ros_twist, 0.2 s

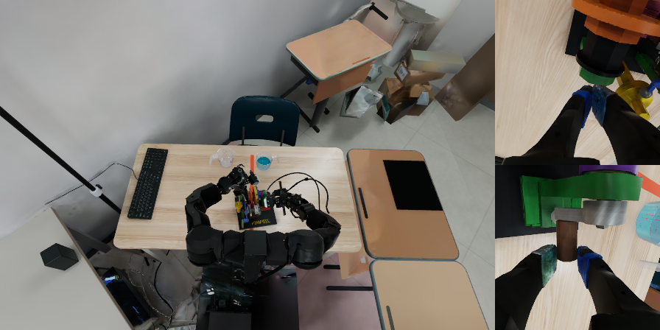R 347 -110 62, 46 38 -80, 81 19 56, 17. L 328 65 119, 1 0 -100, -90 -43 -1, 0. Camera -172 31 1268, 50 0 -87, 3 -100 2

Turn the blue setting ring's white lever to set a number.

right_twist: {linear: {x: 0.052, y: 0.019, z: -0.001}, angular: {x: 0.03, y: -0.02, z: 0.00}}
right_gripper: {position: 0.000}
left_twist: {linear: {x: 0.000, y: 0.000, z: 0.000}, angular: {x: 0.00, y: 0.00, z: 0.00}}
left_gripper: {position: 0.000}
